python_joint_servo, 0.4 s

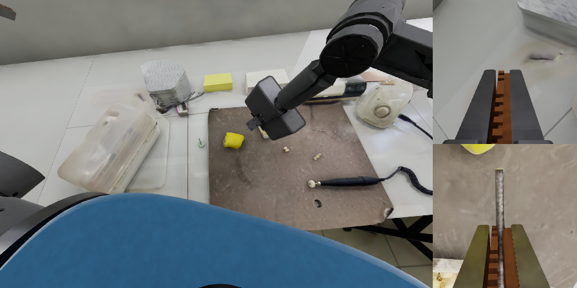R joints 21 90 -68 95 76 -71, 413 -17 80, 19 26 -95, 62 72 32, 2. L joints -81 14 -109 -107 114 -6, 372 480 365, 65 0 -76, -40 -85 -33, 0. Base. Head 15 66. Camera 147 17 486, 39 15 -91, 24 -97 -6
right.servo_j([0.374, 1.570, -1.190, 1.651, 1.319, -1.231])
right.gripper.move(0.002)
left.servo_j([-1.407, 0.251, -1.910, -1.873, 1.983, -0.107])
left.gripper.move(0.000)
base.move(0.000, 0.000, 0.000)
head.move(0.253, 1.151)

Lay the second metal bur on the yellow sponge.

right.servo_j([0.367, 1.658, -1.231, 1.641, 1.232, -1.292])
right.gripper.move(0.000)
base.move(0.000, 0.000, 0.003)
head.move(0.254, 1.150)
